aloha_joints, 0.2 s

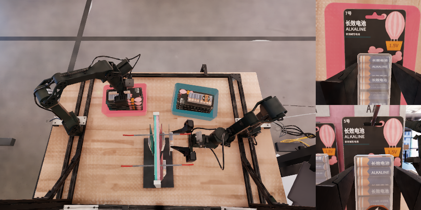R joints 23 98 25 84 22 -4, -100 -58 223, -1 98 20, 100 1 0, 56. L joints 37 94 71 -57 7 31, 178 187 118, 1 -22 -98, -100 -9 1, 50. Camera -312 -7 1026, 42 2 -91, 1 -100 -1
[0.645, 1.645, 1.233, -0.994, 0.117, 0.537, 0.63, 0.407, 1.710, 0.445, 1.462, 0.381, -0.069, 0.70]

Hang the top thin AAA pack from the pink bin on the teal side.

[0.645, 1.644, 1.233, -0.994, 0.117, 0.537, 0.11, 0.398, 1.732, 0.461, 1.473, 0.373, -0.070, 0.19]
